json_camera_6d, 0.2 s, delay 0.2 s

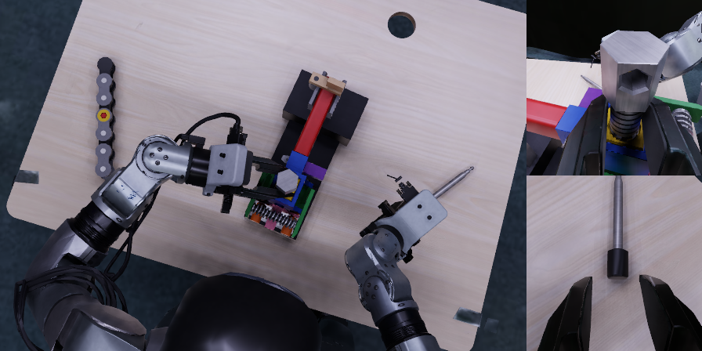R 232 62 1029, 51 -30 81, 62 78 -10, 31. L 31 12 860, 96 19 20, -17 98 -14, 20. Camera 1082, 0 -17 -99
{"right": {"position": [0.232, 0.062, 1.029], "rotation": [0.596, -0.552, -0.583, 0.621, 0.777, -0.102], "gripper": 0.031}, "left": {"position": [0.031, 0.012, 0.860], "rotation": [0.218, -0.102, -0.971, -0.166, 0.976, -0.140], "gripper": 0.020}}

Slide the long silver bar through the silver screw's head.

{"right": {"position": [0.234, 0.067, 1.038], "rotation": [0.614, -0.538, -0.577, 0.589, 0.799, -0.118], "gripper": 0.031}, "left": {"position": [0.031, 0.012, 0.860], "rotation": [0.218, -0.102, -0.971, -0.166, 0.976, -0.140], "gripper": 0.000}}
